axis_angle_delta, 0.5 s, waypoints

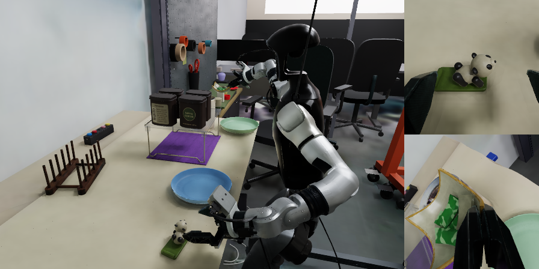R 314 -454 211, 83 -20 -51, -50 -67 -54, 3. L 184 367 60, 93 -9 -35, -9 -100 1, 85. Camera -10 859 506, 31 -87 -38, -94 -34 0

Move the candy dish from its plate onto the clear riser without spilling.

right position: 13.2 16.0 1.0; rotation: 0.00 0.92 -0.38 2.7; gripper: 0.0
left position: 0.0 0.0 0.0; gripper: 8.5
